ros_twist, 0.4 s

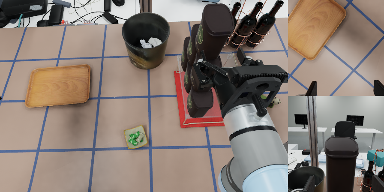R 469 -176 435, 98 1 -18, 1 -100 2, 87. L 433 457 339, 3 -1 -100, -76 -65 -2, 87. Camera 183 1 804, 42 3 -91, -1 -100 -4

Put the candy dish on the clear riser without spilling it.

right_twist: {linear: {x: 0.000, y: 0.000, z: 0.000}, angular: {x: 0.00, y: 0.00, z: 0.00}}
right_gripper: {position: 0.087}
left_twist: {linear: {x: 0.003, y: -0.002, z: 0.001}, angular: {x: -0.01, y: 0.00, z: -0.02}}
left_gripper: {position: 0.087}
